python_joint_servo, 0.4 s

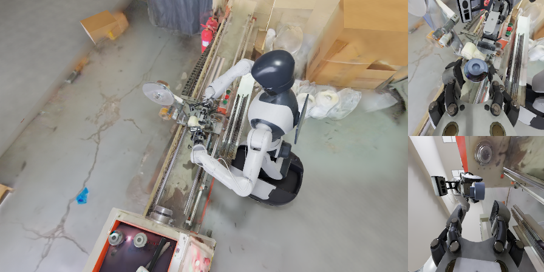R joints -161 91 126 -69 123 -37 47, 411 190 391, -16 98 -8, 1 -8 -100, 65. L joints 103 -22 -106 -110 19 -47 -25, 395 266 389, 45 -79 -41, -86 -51 4, 54. Camera 78 818 1655, 19 -39 -90, -90 -44 0
right.servo_j([-2.805, 1.584, 2.205, -1.197, 2.144, -0.645, 0.818])
right.gripper.move(0.065)
left.servo_j([1.795, -0.377, -1.846, -1.922, 0.324, -0.818, -0.430])
left.gripper.move(0.054)

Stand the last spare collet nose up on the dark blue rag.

right.servo_j([-2.542, 1.282, 2.075, -1.687, 2.029, -0.770, 0.531])
right.gripper.move(0.066)
left.servo_j([2.174, -0.606, -2.403, -2.054, 0.200, -0.687, -0.698])
left.gripper.move(0.013)
